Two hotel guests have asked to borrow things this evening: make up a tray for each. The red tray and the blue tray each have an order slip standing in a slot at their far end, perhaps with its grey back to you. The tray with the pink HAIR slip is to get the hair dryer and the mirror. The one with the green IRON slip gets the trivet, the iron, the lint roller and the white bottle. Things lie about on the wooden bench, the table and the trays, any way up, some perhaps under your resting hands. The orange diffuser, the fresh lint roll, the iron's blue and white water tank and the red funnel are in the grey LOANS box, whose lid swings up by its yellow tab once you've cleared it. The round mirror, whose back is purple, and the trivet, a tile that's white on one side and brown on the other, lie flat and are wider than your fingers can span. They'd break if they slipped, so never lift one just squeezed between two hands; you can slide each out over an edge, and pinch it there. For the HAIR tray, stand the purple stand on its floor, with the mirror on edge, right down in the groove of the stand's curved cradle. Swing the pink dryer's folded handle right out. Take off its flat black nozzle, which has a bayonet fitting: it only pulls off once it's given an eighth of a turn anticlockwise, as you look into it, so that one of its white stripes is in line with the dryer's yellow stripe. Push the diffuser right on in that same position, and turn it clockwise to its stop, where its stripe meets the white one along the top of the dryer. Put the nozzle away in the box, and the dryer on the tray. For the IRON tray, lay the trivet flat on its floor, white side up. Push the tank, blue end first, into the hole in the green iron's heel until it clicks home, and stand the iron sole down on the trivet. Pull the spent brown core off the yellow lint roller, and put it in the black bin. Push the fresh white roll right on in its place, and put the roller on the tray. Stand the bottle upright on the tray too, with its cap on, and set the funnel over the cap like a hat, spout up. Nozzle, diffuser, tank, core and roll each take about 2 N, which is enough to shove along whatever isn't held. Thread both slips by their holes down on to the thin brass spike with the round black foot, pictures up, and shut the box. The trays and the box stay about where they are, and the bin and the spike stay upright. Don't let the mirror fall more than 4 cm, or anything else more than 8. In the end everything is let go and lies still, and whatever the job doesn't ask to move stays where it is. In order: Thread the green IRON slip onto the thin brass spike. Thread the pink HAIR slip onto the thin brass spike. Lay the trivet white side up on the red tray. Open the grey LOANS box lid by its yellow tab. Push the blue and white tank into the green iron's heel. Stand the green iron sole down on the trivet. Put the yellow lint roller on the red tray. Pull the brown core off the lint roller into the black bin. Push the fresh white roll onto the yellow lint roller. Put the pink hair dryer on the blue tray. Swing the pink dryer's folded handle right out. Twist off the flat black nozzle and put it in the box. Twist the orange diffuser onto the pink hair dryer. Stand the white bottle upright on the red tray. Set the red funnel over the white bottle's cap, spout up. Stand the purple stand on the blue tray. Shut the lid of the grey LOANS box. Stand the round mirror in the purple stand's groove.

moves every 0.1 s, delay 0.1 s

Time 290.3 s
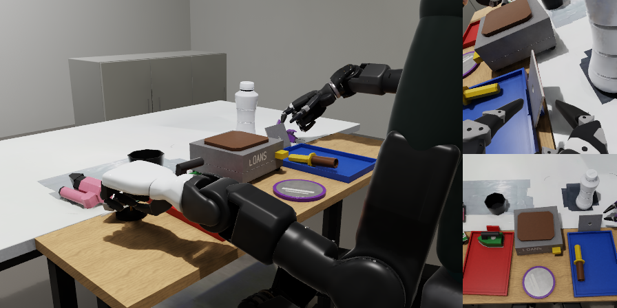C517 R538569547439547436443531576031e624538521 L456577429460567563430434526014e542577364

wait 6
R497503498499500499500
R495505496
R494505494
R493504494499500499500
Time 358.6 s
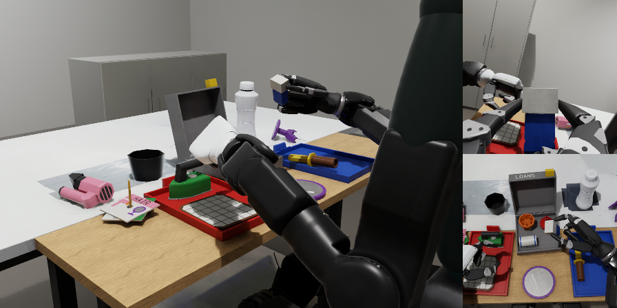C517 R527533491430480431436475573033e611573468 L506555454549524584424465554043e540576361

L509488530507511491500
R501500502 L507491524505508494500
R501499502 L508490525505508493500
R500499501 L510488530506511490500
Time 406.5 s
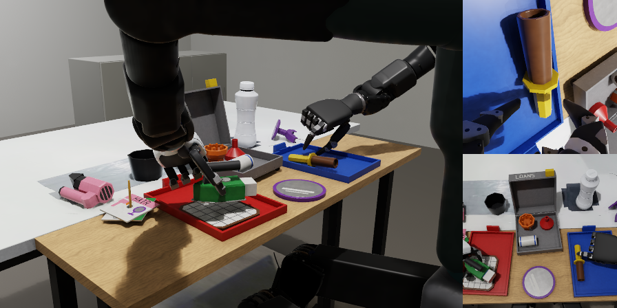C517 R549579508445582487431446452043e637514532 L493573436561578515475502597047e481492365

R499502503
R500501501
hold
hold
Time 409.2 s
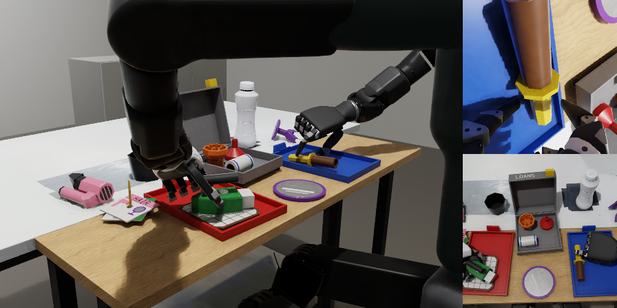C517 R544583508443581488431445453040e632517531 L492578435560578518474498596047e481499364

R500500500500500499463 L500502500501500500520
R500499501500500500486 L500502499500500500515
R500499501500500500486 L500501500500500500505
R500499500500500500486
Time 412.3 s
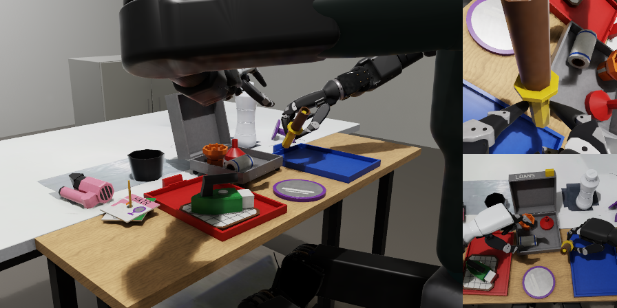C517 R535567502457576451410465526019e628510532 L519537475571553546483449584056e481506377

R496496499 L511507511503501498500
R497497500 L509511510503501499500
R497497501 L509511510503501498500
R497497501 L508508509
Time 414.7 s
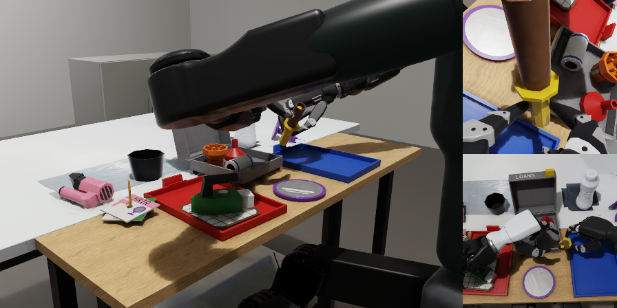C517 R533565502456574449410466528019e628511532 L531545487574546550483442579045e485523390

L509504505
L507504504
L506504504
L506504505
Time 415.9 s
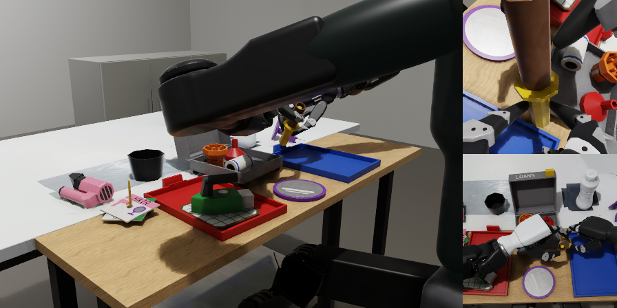C517 R533565502456574449410466528019e628511532 L537548490574545550483441579045e488526394

hold
L500500500500500500460
L500500500500500500460
L500500500500500500485
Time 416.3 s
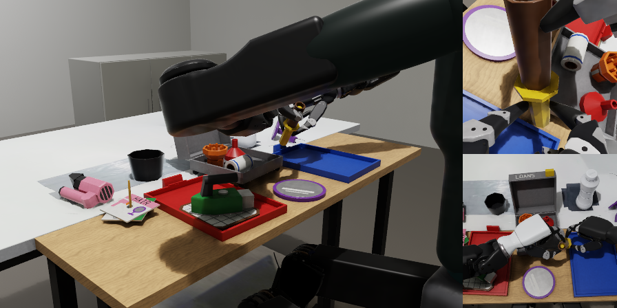C517 R533565502456574449410466528019e628511532 L537548490574545550483441579021e488526394

L500500500500500500485
L500500500500500500485
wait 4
L501497498
L502494496
L502489493
L504485490
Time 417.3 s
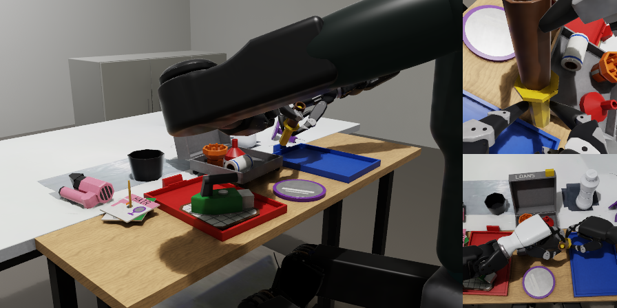C517 R533565502456574449410466528019e628511532 L537548490573546550482442579021e487526394

L506479486
L507474483
L507472482
L507473482
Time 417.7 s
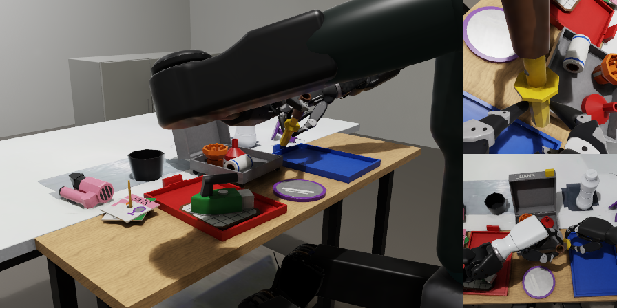C517 R533565501457574449410467528019e628511532 L539540485574545550481442579021e485523390

L504483488
L500492495
L499498499
hold
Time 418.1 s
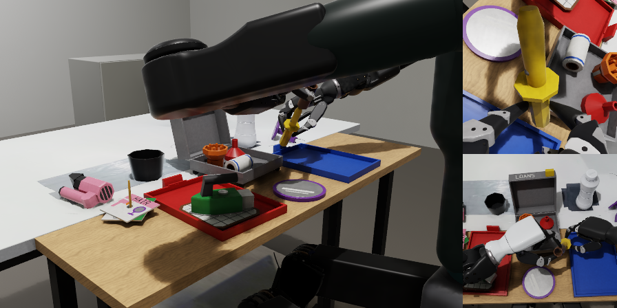C517 R533565502457574449410467528019e628511532 L541535481574545550482441579021e484519388

hold
hold
L499498500
hold
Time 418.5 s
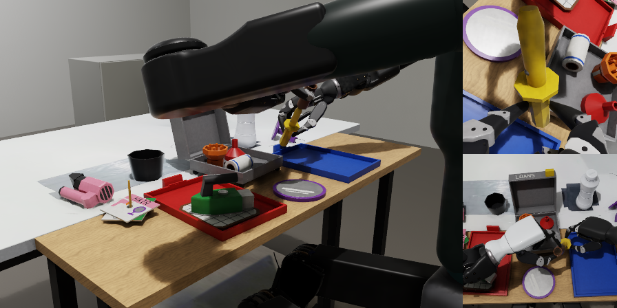C517 R533565502457574449410467528019e628511532 L541535481574545550483442579021e484519387

hold
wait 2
L496491496499499499490
L491483492498497498490
L476485497496493498490
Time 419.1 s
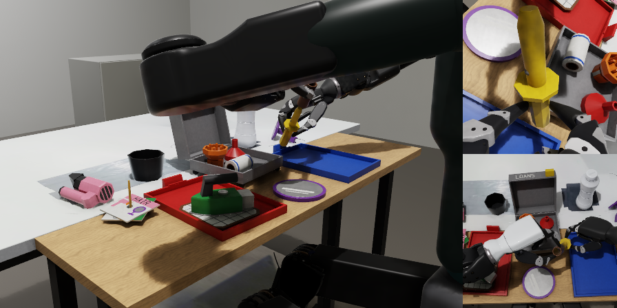C517 R533565502457574449410467528019e628511532 L540533480574545549481444580021e483518386

L466493502494490497490
L465497505495490498490
L465500505494490498490
L463502505493489497490
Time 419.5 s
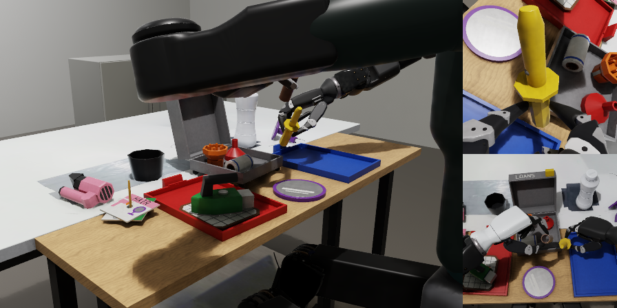C517 R533565502457574449410467528019e628511532 L529530480571545554469451582021e482513382

L463502506494489497490
L463503506494489497490
L462505506493489497490
L462505506493489497490
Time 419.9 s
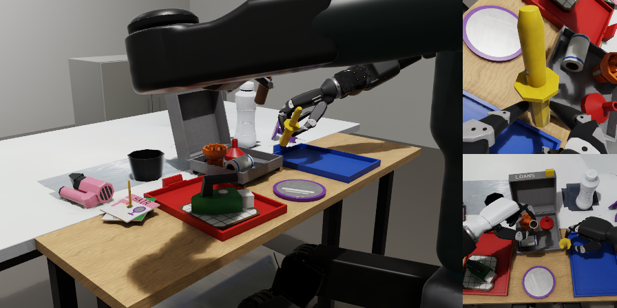C517 R533565502457574449410467528019e628511532 L515532482565547559455462581021e481510380

L462506506494489497490e498486501
L462506506494489497490e498485503
L462506506493490498490
L463506506493490497490
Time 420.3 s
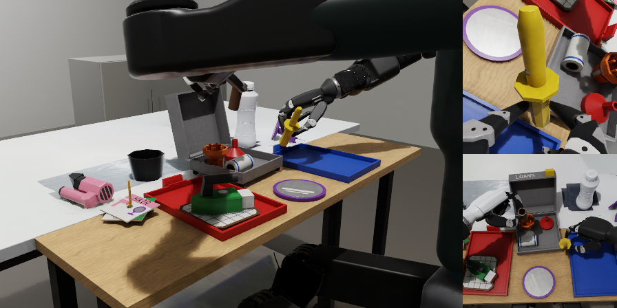C517 R533565502457574449410467528019e628511532 L501535485559550563441473576021e481506380

L462508506493489497490
L463510506493489497490
L464510507493490497490e500489512
L466511508493491496490e501487515
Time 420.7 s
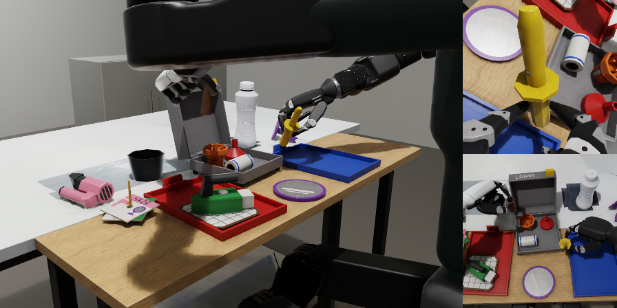C517 R533565502457574449410467528019e628511532 L485538486552553567429484568021e481504382

L466510508494491497490
L480504506497495499490
L481508506496494499490
L474513506494492497490e502492518
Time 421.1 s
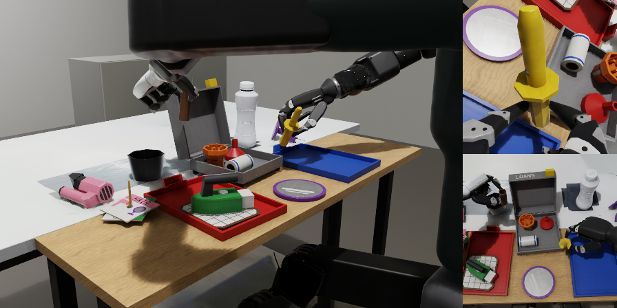C517 R533565502457574449410467528019e628511532 L474541488547556568421492561021e481501386

L467515507493490496490e504491523
L479507506495495499490
L481507508496495499490
L478512507495494498490
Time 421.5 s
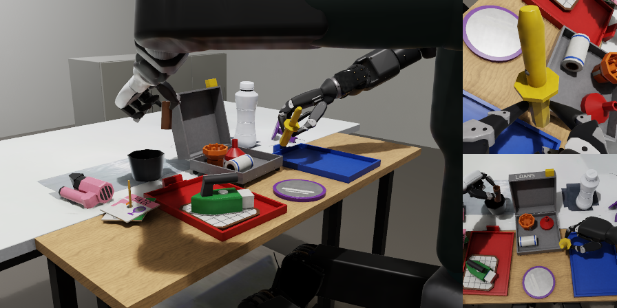C517 R533565502457574449410467528019e628511532 L463546489542560568414501552021e482499392

L476515506495493498490
L480513506496494498490e506499522
L487514505497496498490e506498519
L492512504497498501490
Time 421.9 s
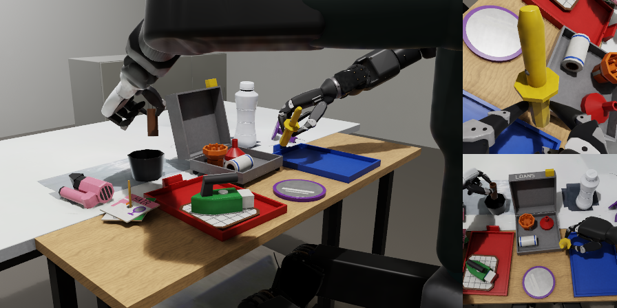C517 R533565502457574449410467528019e628511532 L454551490538562569410508543021e483500399

L495510504
L497510503499499499490
L497510502
L498511502499499499490
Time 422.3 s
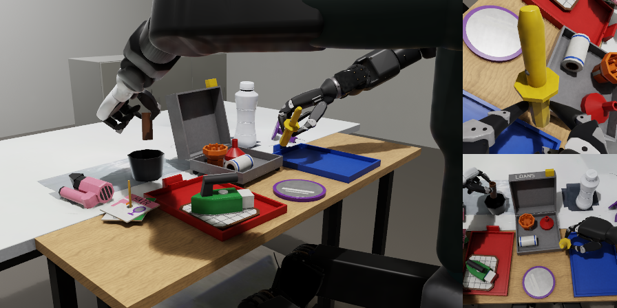C517 R533565502457574449410467528019e628511532 L452553492537563568409508541021e485501403

L498511501
L499511501498500500490e504501509
L499510501e503499509
L500507501
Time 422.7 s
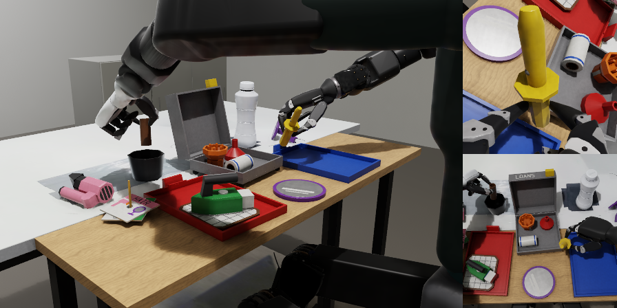C517 R533565502457574449410467528019e628511532 L450557491537564568409510540021e485502404

L500500503
L501499502
hold
hold
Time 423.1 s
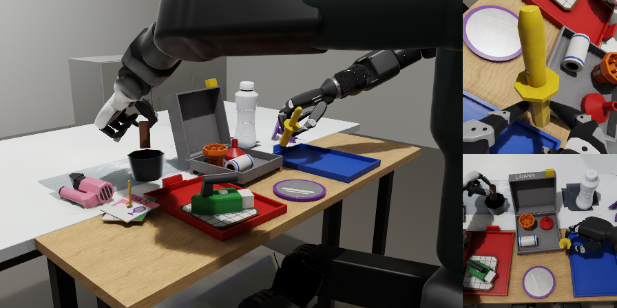C517 R533565502457574449410467528019e628511532 L450558491536564567409510540021e486502406

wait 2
L500511501
L500520501
L501525500
L501525498
L501520498
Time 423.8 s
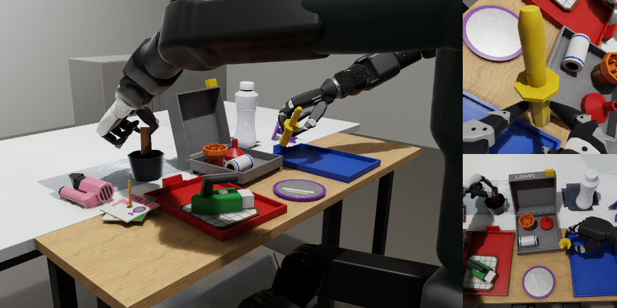C517 R533565502457574449410467528019e628511532 L450562493537564568409509541021e487506407

L501517498
L500514499
L500510499
L501510498
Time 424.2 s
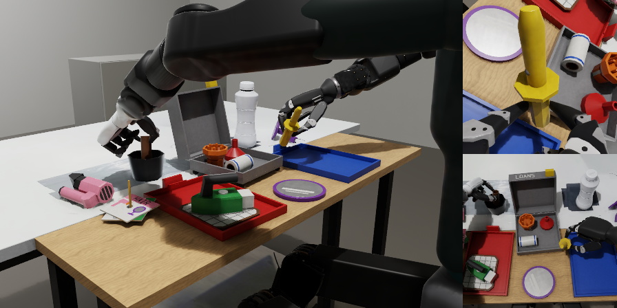C517 R533565502457574449410467528019e628511532 L450567493536564568409509540021e488509409

L501510498
L501512498
L501512499
L501509499
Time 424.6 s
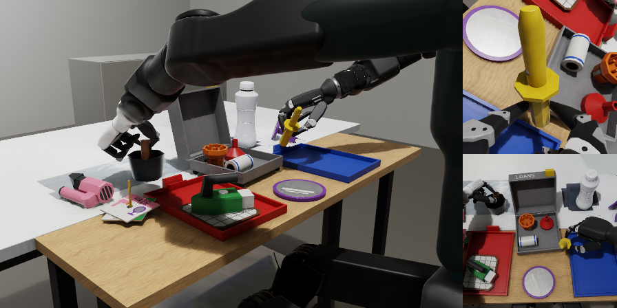C517 R533565502457574449410467528019e628511532 L450569493536564568409509540021e489511409

L501507498
L502505498
L501504498
L501504498
L501504498
L501503499
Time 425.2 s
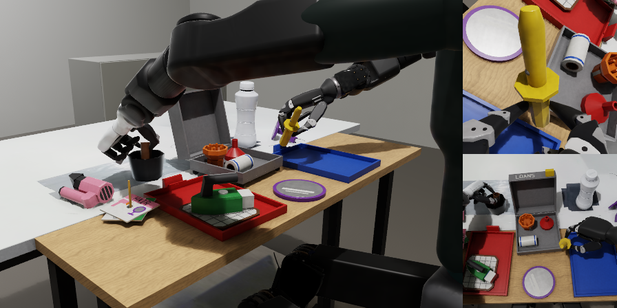C517 R533565502457574449410467528019e628511532 L450570492536564568409509540021e489512410

L501502499
hold
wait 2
L499500500500499500536
L500500500500499499536
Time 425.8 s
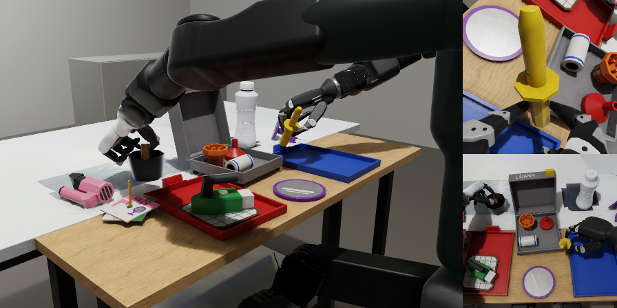C517 R533565502457574449410467528019e628511532 L450571492536564568409509540022e489512410

L500499500500500499521
L500499500500500500505
hold
hold
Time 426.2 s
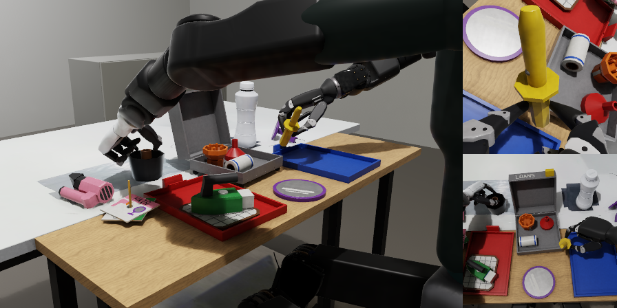C517 R533565502457574449410467528019e628511532 L451571492537564567409509541045e489512409

hold
L498486498
L499472495
L511472492500502500500
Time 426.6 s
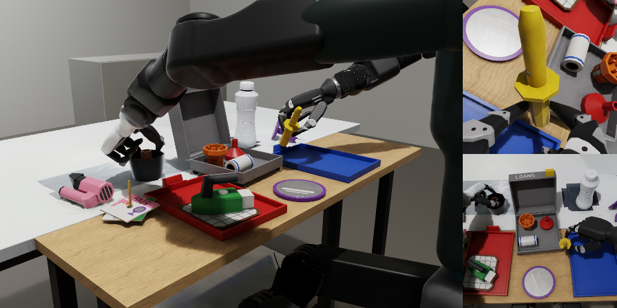C517 R533565502457574449410467528019e628511532 L452570492538564566410511541045e488511408

L522478490500504500500
L528487490499505499500
L530494489498505499500
L531498489498505499500
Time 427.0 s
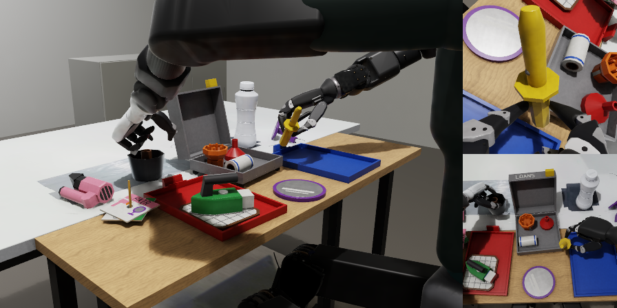C517 R533565502457574449410467528019e628511532 L461564489541565564412512545045e484502401

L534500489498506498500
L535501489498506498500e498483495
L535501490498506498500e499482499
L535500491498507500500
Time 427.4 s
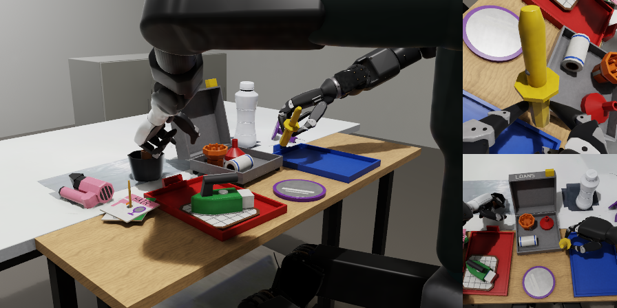C517 R533565502457574449410467528019e628511532 L475566484548566558416516551045e483498397

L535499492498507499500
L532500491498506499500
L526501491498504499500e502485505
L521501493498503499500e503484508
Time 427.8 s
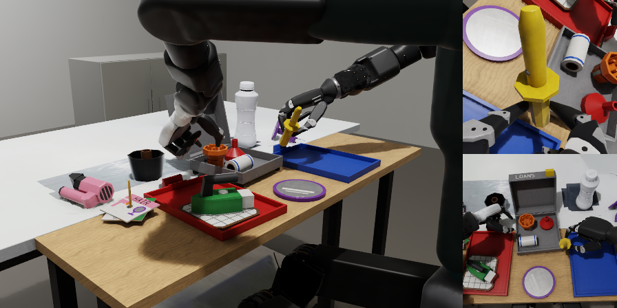C517 R533565502457574449410467528019e628511532 L488566481553566553420519558045e483495397

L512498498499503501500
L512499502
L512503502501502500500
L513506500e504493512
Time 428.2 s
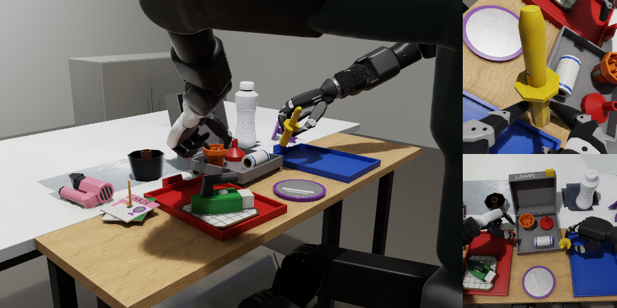C517 R533565502457574449410467528019e628511532 L492566479554567551421519559045e484491399

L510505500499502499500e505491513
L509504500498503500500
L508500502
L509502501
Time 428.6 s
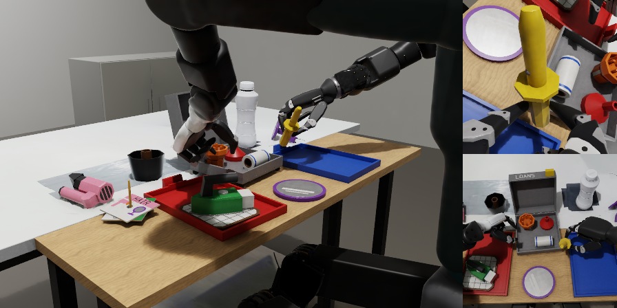C517 R533565502457574449410467528019e628511532 L496569479555568549423520560045e485490402

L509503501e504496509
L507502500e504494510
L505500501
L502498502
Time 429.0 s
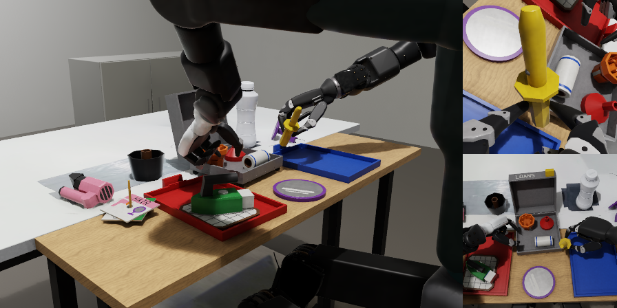C517 R533565502457574449410467528019e628511532 L498570478556567548423521560045e486489404

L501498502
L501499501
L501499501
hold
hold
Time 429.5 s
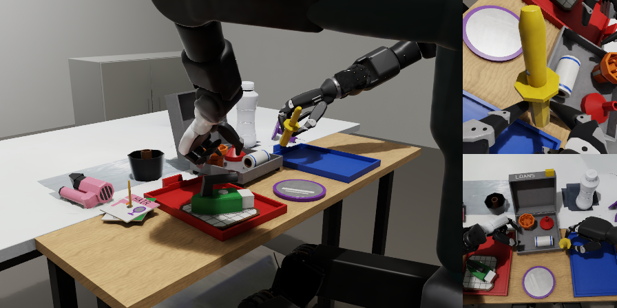C517 R533565502457574449410467528019e628512531 L498570479556567548423520561045e486488406

R501499501495504502490 L507489509495503503500
R502499502489508504490 L513478516489505506500
R505502503485510503490 L518477524487507509500
R507504503485510503490 L518482527488507510500e536465548
R506503502485510504490 L519492525487507510500e542473551
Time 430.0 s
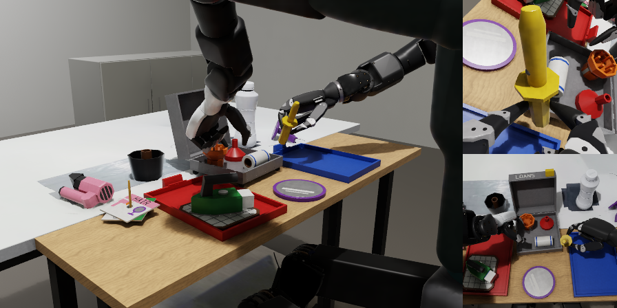C517 R533564503447565445416467542019e631516531 L503565484553577535424525560045e493480415

R506503501485510504490 L518497523486508511500
R507503500485510503490 L519502524486507510500
R507503500485509503490 L518507523486506509500
R505503500491505502490e513519494 L513506515492504506500e537497531
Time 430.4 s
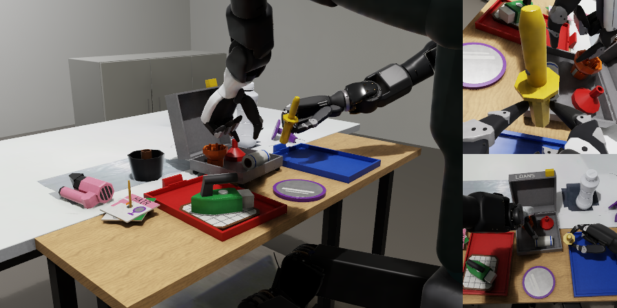C517 R533563504435549442425472560019e636522529 L509565492545588515426528562045e507474432

R504504500493504502490e511518493 L510509510496503504500e530500524
R504504499492505502490 L505512506495503504500
R504505498493504501490 L506513505496502503500
R503503497494503501490 L507513504497501502500
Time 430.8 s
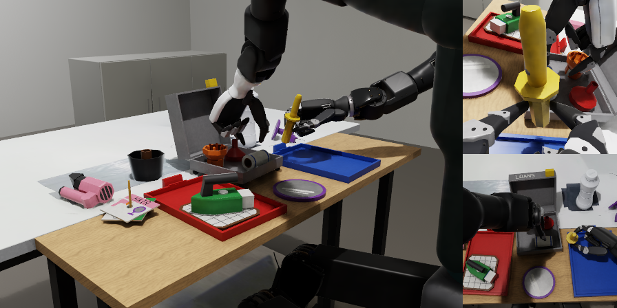C517 R535563506430541442430476568019e640527528 L513568497540591507427528562045e518475441

R501500498495503501490 L505513501496501501500
R501500498496502501490 L503510499497500500500
R501500499492504502490 L501506498e508502505
R502499500487508504490e510521490 L499503498e507500504
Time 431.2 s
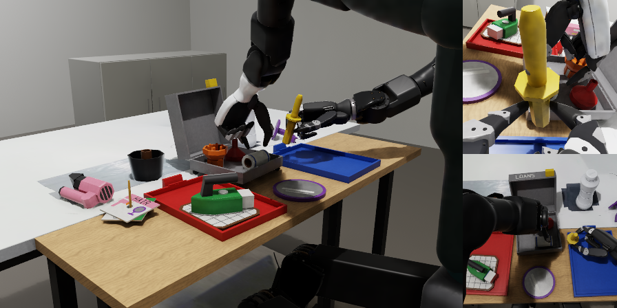C517 R535563506426537443434480572019e641529526 L515571498539592504427529562045e521478444

R503500499485509505490e512526486
R505505498484509504490
R505507497484509503490
R504503497484510504490
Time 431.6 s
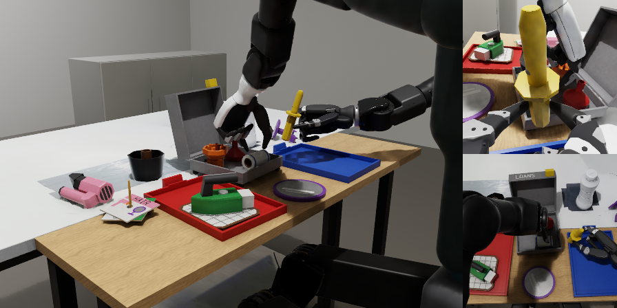C517 R535562508417521448445490583019e645537523 L514572497539592503427529562045e522478445

R504501497484509505490
R504501497485509505490e509526481
R502502497491505503490e507520485
R502505494495501500490
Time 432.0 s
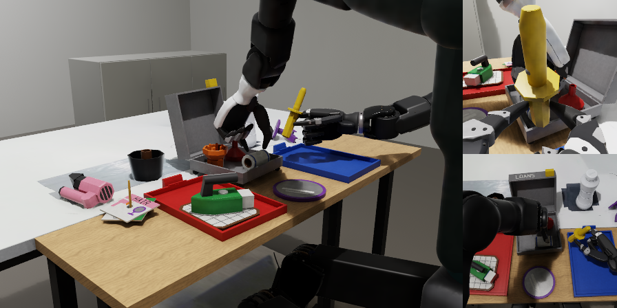C517 R536560509410506457457502590019e647543518 L514572497539592503427529562045e522478445

R501505496
hold
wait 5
L503506500
L504510500
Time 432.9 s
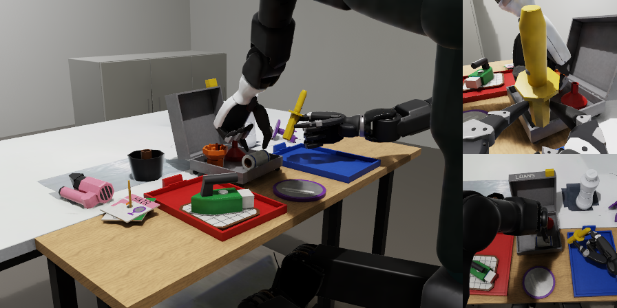C517 R536561508410505457457505590019e648546517 L514572497539592503427529562045e522478445

L505511500
L504511499
L502508500
L502508500
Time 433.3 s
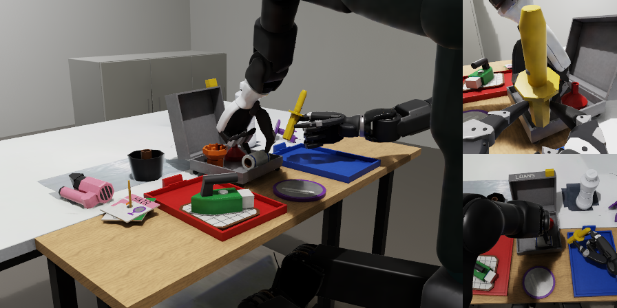C517 R536561508410505457457505590019e648546517 L516575498539592503427529562045e523480445

L502508500
L503510499
L503509500
L502506499
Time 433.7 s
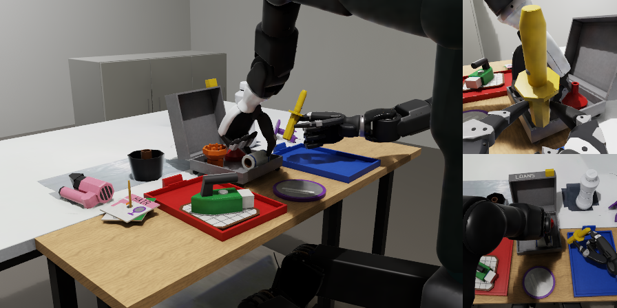C517 R536561508410505457457505590019e648546517 L517577498539592503427529562045e523482446

L500503500
hold
L499502499
L500502499
hold
